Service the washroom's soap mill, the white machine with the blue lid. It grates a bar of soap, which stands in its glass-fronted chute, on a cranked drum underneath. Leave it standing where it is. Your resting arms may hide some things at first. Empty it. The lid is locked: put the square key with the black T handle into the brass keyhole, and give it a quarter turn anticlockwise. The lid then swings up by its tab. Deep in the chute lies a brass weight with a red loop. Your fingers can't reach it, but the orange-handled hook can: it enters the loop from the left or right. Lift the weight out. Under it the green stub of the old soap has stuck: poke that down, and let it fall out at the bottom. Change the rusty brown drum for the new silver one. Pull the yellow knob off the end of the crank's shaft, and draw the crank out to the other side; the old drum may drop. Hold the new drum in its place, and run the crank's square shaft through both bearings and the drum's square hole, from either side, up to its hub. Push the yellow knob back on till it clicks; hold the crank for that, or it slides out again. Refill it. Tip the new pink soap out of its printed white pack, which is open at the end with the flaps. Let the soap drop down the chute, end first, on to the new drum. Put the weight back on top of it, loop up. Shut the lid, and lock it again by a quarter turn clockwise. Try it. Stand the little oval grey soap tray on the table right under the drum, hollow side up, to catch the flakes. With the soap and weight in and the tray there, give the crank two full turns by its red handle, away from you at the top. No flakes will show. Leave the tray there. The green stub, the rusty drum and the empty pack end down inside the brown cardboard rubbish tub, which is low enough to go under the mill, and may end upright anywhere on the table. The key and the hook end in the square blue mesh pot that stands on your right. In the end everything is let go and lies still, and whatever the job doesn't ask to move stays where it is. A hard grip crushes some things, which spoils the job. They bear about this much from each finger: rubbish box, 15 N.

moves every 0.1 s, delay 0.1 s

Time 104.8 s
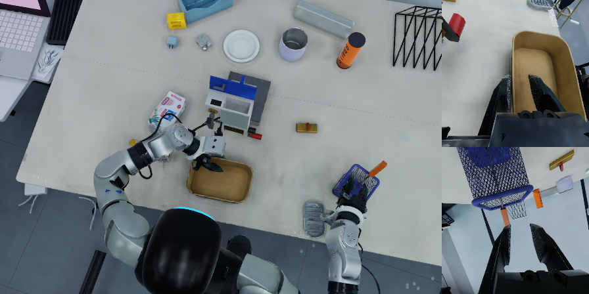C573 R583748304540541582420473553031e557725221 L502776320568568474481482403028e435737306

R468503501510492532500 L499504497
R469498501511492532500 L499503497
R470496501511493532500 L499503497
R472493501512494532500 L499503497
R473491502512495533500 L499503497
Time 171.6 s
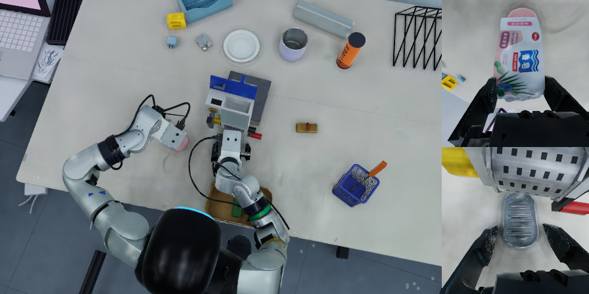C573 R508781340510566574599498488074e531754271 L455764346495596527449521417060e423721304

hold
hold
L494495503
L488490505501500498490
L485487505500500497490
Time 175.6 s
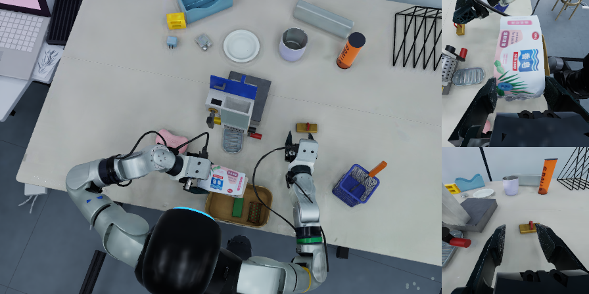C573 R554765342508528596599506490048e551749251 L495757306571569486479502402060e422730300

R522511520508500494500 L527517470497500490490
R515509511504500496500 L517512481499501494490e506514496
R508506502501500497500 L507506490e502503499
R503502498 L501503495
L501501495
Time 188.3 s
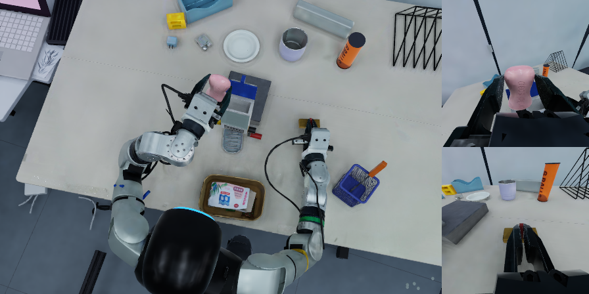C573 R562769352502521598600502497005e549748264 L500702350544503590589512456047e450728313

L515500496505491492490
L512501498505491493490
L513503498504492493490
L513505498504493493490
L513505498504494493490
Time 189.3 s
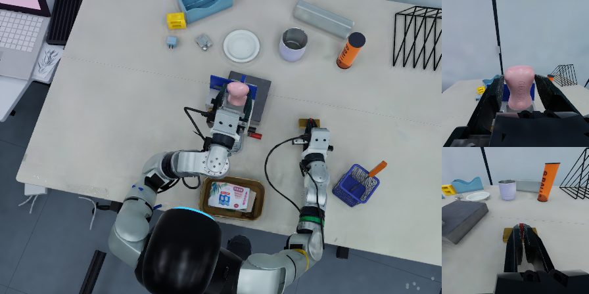C573 R562769352502521598600502497005e549748264 L509707349527492596596500473047e462737308

L501494498
L502495498
L502495498
L501497498
hold
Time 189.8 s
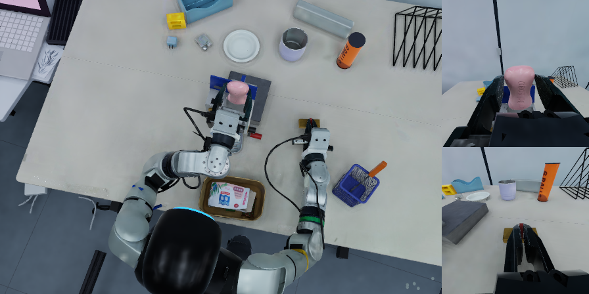C573 R562769352502521598600502497005e549748264 L509706349526490596596500474047e463737308

hold
hold
hold
L501506500500501502490
L501513499501502505490
L501517499500502504490
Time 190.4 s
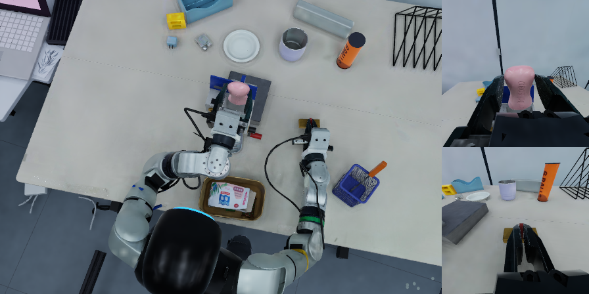C573 R562769352502521598600502497005e549748264 L510707348528490596596501472047e462737308

L499516500
L500514500
L499514501e497513491
L499516501e497515490
L498516501
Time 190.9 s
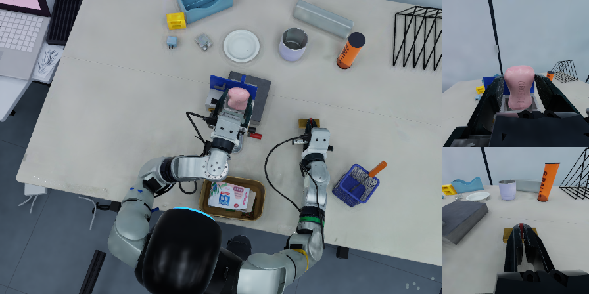C573 R562769352502521598600502497005e549748264 L510714348529491595596504471047e460741306

L499513500
L500508500
L499508501
L499509501
L498511501
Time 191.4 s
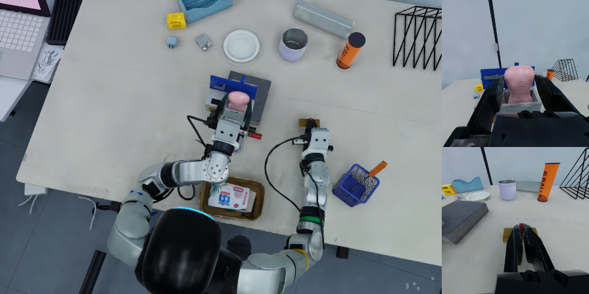C573 R562769352502521598600502497005e549748264 L510718348529490595596504471047e459745304

L499510501
L499511501
L499509501
L498506501500500500519
L499503501500500500519
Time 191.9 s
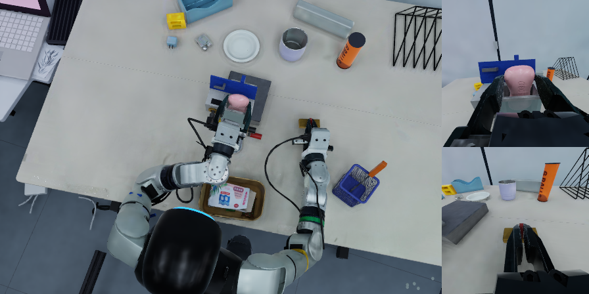C573 R562769352502521598600502497005e549748264 L510721348529490595596504471050e457746302

L499503501500499501513
L499504501
L499504501
L499503500
L499502500
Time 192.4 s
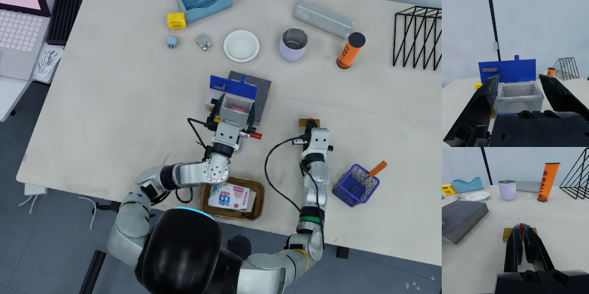C573 R562769352502521598600502497005e549748263 L510722348529490595596504471065e457746302

hold
hold
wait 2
R489479497508504496495 L496495488499501500500
R479459494516508492495 L492490475
R469439490521509490495 L485486487497508501469
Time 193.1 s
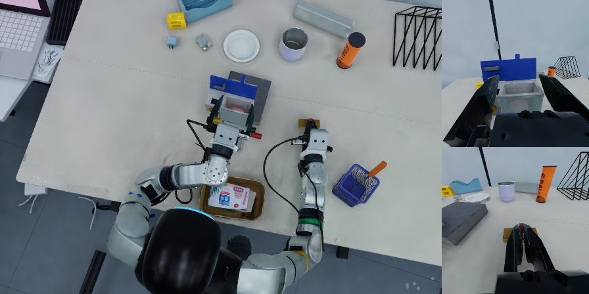C573 R561766351506517598600500493005e549749262 L509721346529491595596505472065e455746302

R467430488522508490495 L482485505496514503469
R466431484518507492495 L474490516493517504482
R468435481514507494495 L472493515490519504500
R466438479511507495495 L468497512489519503500
R465440478508506497495e493502512 L467500510488518504500e457485495
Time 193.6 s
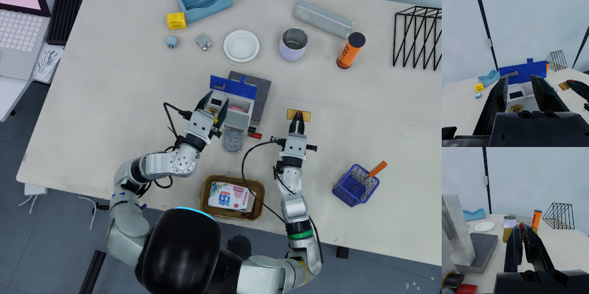C573 R547737345519488597598492480005e548751257 L498717349547501588588508453035e443742305

R464447481504505498495e489501524 L467502508486517503500e462483493
R465452483501505500495 L468502508486516503500
R467467489497505501495 L471504508486514503500
R466480494494503502495 L475504508486513503500
R466494502490502502495 L485502506490508502500
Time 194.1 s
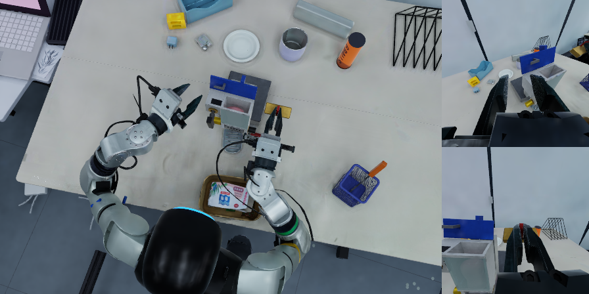C573 R531713339525481595596495473005e541750269 L484720353566522572573503432035e426734302

R464500508488502503495 L492499504495504500500
R465510515487501503495 L497497502
R467517519486501503495 L496497502
R470521520487500503495 L497497502
R469521520488499503495e467497505 L496497502
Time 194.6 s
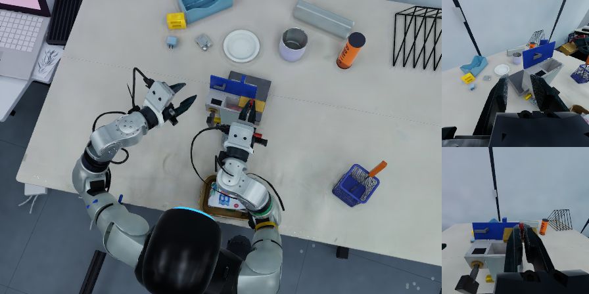C573 R516712343527496596596499473005e526746283 L482720353570528566568499427035e424731302

R481515513493500501495e477499502 L498498502
R490507506497500499495 L499498501
R498502502499501497495
R495502501
R495502500
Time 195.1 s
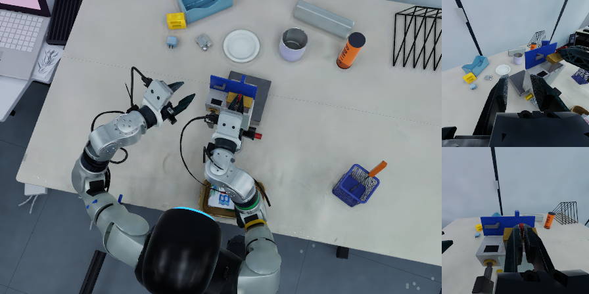C573 R511716347528504596596500472005e519745284 L481720354570527566569499428035e424731302

R495501500
R495501500
R496501500
R497500500
hold
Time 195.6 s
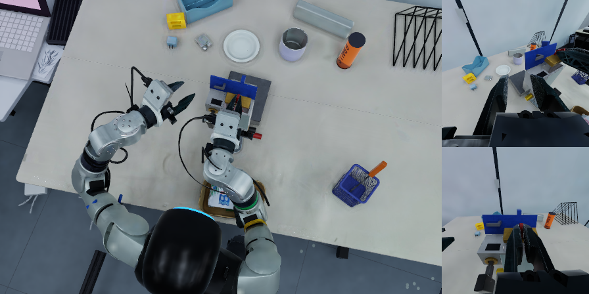C573 R510717347528505596596498472005e518745284 L481720354570527566569499428035e424731302

hold
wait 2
R500505502499502497495
R501511504498503493495
R501512504499503494495
R502511502
